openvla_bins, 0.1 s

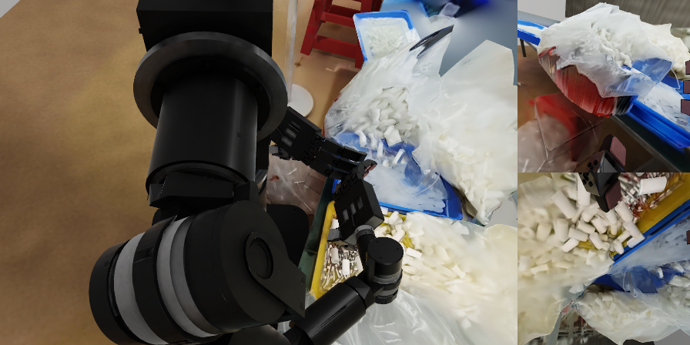R 307 136 1204, -16 28 95, 61 -73 32, 117, tips -37 85 167, 62 208 225, 65 238 202, 65 258 170. L 185 -59 1378, 23 87 43, -95 11 29, 117, tips -33 -91 165, 48 -213 209, 49 -245 186, 48 -262 153. Base. Camera 1154, 0 -58 -82

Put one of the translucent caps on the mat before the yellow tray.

118 133 126 132 135 134 255 128 128 128 128 128 128 127 128 128 128 128 128 126 129 126 130 134 132 245 128 128 128 128 128 128 128 128 128 128 128 128 128 128 128
